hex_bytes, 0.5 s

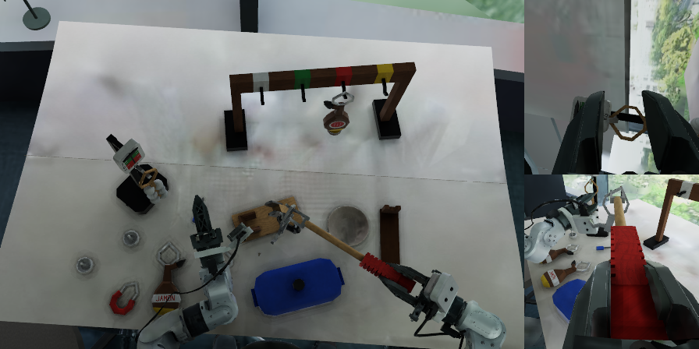R 229 850 148, -82 16 54, 55 -1 84, 22. L -121 922 304, -23 -25 94, -9 97 24, 27. Camera 1132, 1 93 37, 100 -1 0

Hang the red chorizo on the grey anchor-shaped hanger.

800800800800800800FFF4E194C83B559569552ABB
